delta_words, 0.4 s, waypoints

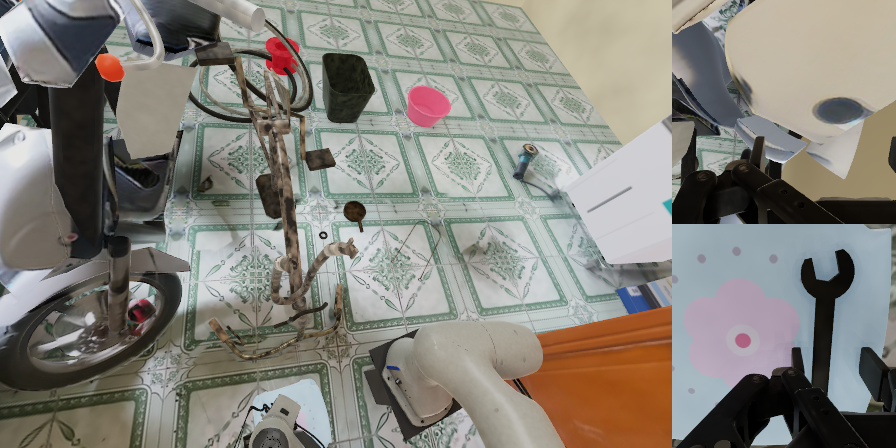R 12 1056 -94, 0 100 0, -96 0 -29, 45. L -786 389 -22, -16 89 43, -94 0 -35, 87. Camera 1218, 16 86 49, 98 -19 0

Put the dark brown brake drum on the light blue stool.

R right 30 up 140 away 47 cw 1 close 1 L open 1
